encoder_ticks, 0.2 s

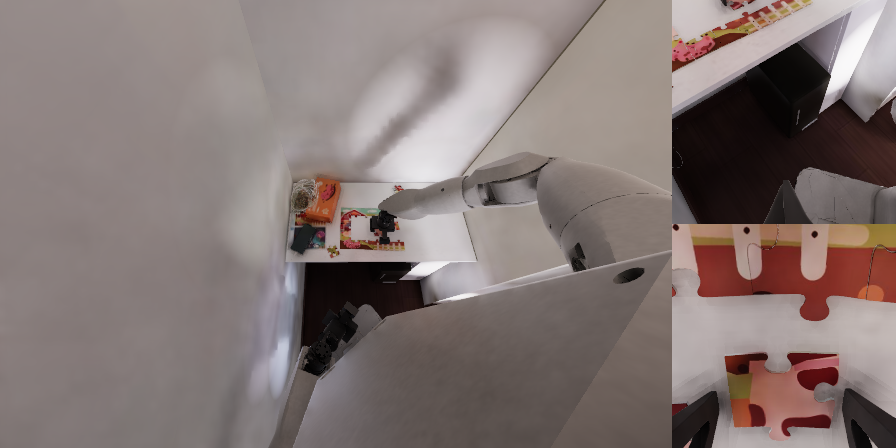R joints -34 -53 90 67 41 15 34, 394 -430 12, -1 -2 -100, 64 77 -2, 65. L joints -17 34 -49 -109 -7 18 21, 201 -66 181, 20 -75 -63, -97 -25 -1, 0. Torso joints -36. Base. Head -38 65. Camera 183 7 983, 34 -27 -90, -62 -79 0
1656,1439,3076,2811,2518,2217,2437,65,1856,2436,1491,809,1973,2258,2289,0,-36,0,0,2048,1613,2786

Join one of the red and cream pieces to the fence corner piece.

1656,1440,3075,2810,2518,2217,2436,60,1856,2436,1491,809,1973,2258,2289,0,-36,0,0,2048,1613,2785
